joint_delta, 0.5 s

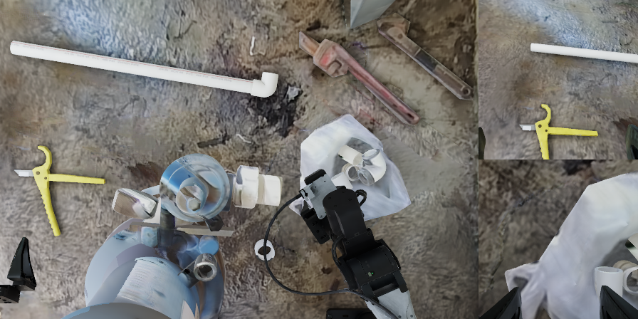R joints 25 92 75 -52 -2 -10, 331 -72 144, 30 18 -94, 57 -82 3, 55. L joints 65 92 95 -60 50 48, 273 511 306, 84 0 -55, 1 -100 2, 98. Camera 497 129 1060, -10 -4 -99, 2 -100 4

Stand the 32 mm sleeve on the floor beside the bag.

R388680745323442295499
